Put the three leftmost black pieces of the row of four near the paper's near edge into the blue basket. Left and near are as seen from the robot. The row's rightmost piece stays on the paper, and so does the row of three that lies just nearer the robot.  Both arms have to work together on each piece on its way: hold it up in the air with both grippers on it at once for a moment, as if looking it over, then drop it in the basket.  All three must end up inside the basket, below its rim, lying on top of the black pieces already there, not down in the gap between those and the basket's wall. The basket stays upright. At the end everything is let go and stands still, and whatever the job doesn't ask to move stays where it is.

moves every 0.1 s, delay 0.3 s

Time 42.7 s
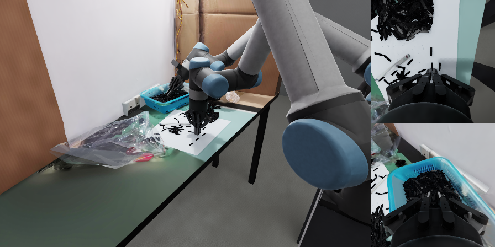C530 R473624539440577477465500594019 L509635459500600500579500438002

L499497501
L499497501
L499497501
L500500500
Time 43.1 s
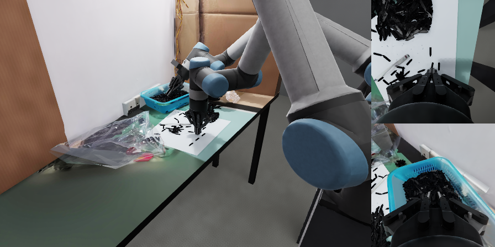C530 R473624539440577477465500594019 L509634459500600499579499438001

L500500500
hold
hold
L499499501500506500514
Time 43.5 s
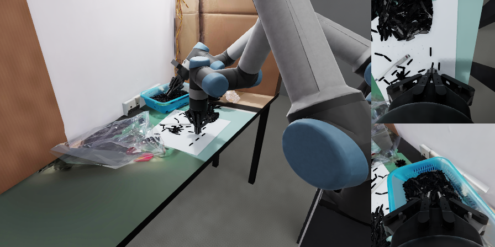C530 R473624539440577477465500594019 L509634459500600500579499438001

L499496502500512500514
L498495502500515500514
L498494503500517501514
L498495502500513501500
L499497502500509501500
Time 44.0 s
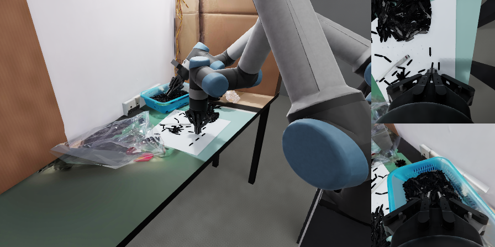C530 R473624539440577477465500594019 L509634459501600500576499435008

L499498502500505500500
L500499502
hold
hold
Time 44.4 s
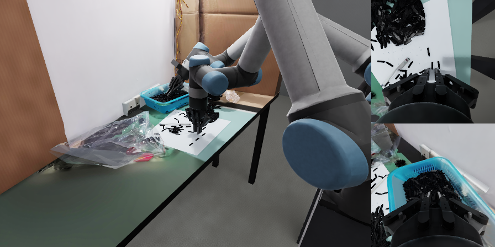C530 R473624539440577477465500594019 L509633459500600500568500427015

hold
hold
hold
hold
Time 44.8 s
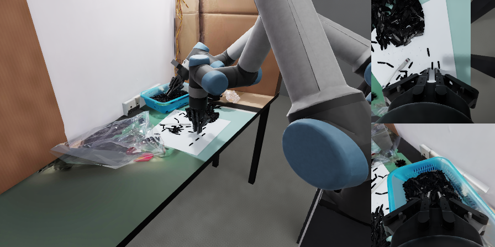C530 R473624539440577477465500594019 L509632460500600500567500426015

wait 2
L500503500
L500509500500502500500
L500512500
L500511500
L500508500
L500506500
L500504500
L500503500
L500502500
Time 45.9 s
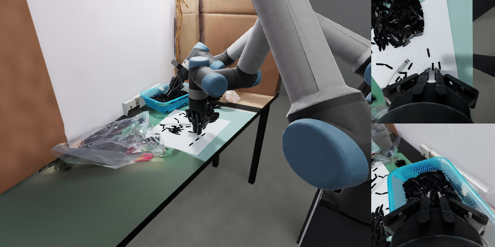C530 R473624539440577477465500594019 L509634460500600500566500425015

hold
hold
hold
hold
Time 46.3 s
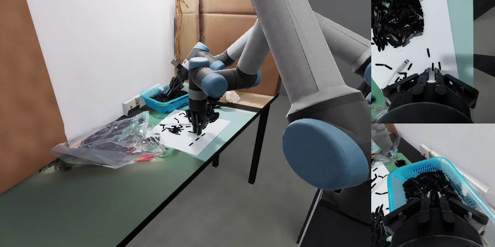C530 R473624539440577477465500594019 L509635460500600500566500425015

hold
hold
L500500500
L500501500
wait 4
L500500500500500500485
L500500500500500500485
L500500500500500500485
hold
L501498499
